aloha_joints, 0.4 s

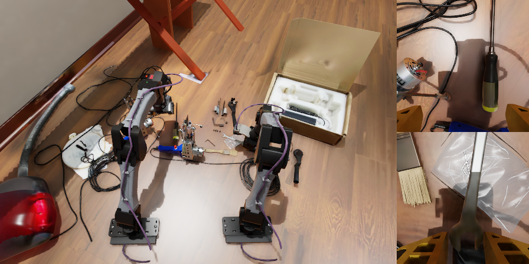R joints -14 117 81 -53 -19 -85, 380 -270 40, 9 32 -94, 95 -33 -2, 26. L joints -12 131 129 -73 -4 -14, 494 137 154, 28 2 -96, 4 -100 -1, 65. Camera -180 -48 981, 56 1 -83, -1 -100 -2
[-0.216, 2.287, 2.252, -1.268, -0.077, -0.240, 0.70, -0.250, 2.048, 1.420, -0.927, -0.338, -1.481, 0.28]

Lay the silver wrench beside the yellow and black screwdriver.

[-0.216, 2.287, 2.252, -1.268, -0.077, -0.240, 0.70, -0.115, 2.031, 1.457, -0.855, -0.341, -1.078, 0.00]
